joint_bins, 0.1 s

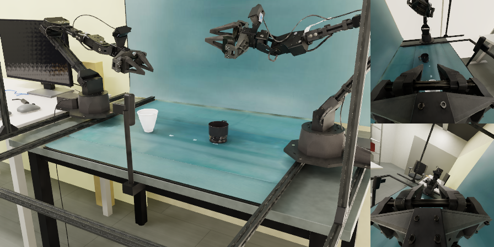R joints -10 -34 53 -40 -35 11, -16 -96 377, -22 97 15, 89 13 44, 47. L joints -3 -51 69 0 -1 5, -13 171 241, -5 -95 -30, -99 7 -7, 42. Camera -1149 -686 511, 81 49 -32, 52 -86 -2

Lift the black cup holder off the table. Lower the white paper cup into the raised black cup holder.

123 139 119 109 119 134 176 126 131 127 127 133 132 160
